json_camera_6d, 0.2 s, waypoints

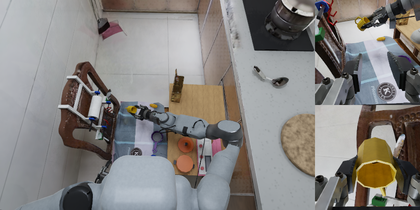R -167 31 1305, -78 -20 59, -42 87 -26, 46. L -228 293 1063, 24 -67 71, 97 24 -10, 34. Camera 1420, 1 -41 -91
{"right": {"position": [-0.167, 0.031, 1.305], "rotation": [0.457, 0.455, 0.765, -0.420, 0.868, -0.265], "gripper": 0.046}, "left": {"position": [-0.228, 0.293, 1.063], "rotation": [0.100, -0.706, -0.701, 0.967, 0.235, -0.099], "gripper": 0.034}}

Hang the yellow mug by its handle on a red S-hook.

{"right": {"position": [-0.196, 0.029, 1.282], "rotation": [0.316, 0.452, 0.834, -0.468, 0.839, -0.278], "gripper": 0.000}, "left": {"position": [-0.228, 0.293, 1.063], "rotation": [0.099, -0.706, -0.701, 0.967, 0.235, -0.100], "gripper": 0.034}}
